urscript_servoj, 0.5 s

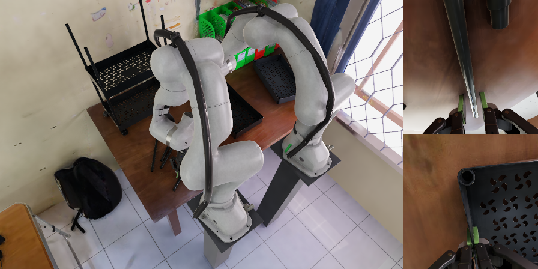R joints 5 51 -1 -108 1 162 95, 613 -184 32, 5 0 -100, -100 0 -5, 4. L joints -17 39 15 -151 66 167 -9, 248 260 14, -21 37 -90, -87 -49 0, 27. Camera -285 499 1219, 46 -32 -83, -57 -82 -1
servoj([0.0925, 0.8816, -0.0176, -1.8896, 0.0112, 2.8219, 1.6663]) # right
rq_move(244) # right
servoj([-0.2970, 0.6752, 0.2564, -2.6409, 1.1590, 2.9224, -0.1654]) # left
rq_move(178) # left

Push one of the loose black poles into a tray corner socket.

rq_move(255) # right
servoj([-0.2995, 0.6681, 0.2579, -2.6455, 1.1597, 2.9202, -0.1661]) # left
rq_move(255) # left
